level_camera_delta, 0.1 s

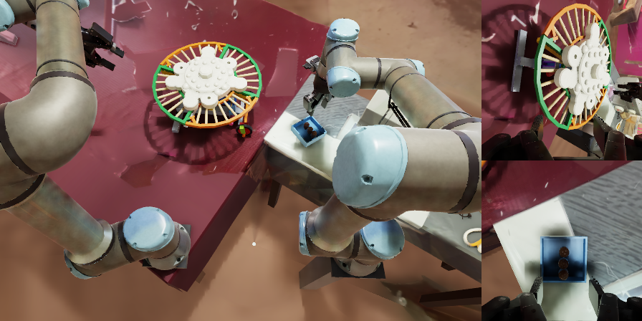R 253 816 635, 0 100 0, 85 0 53, 55. L -375 624 670, 71 71 -2, 71 -70 5, 60. Camera 975, -1 88 47, 100 1 0

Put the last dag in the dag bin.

R500484500500500500505 L500500500500500500501
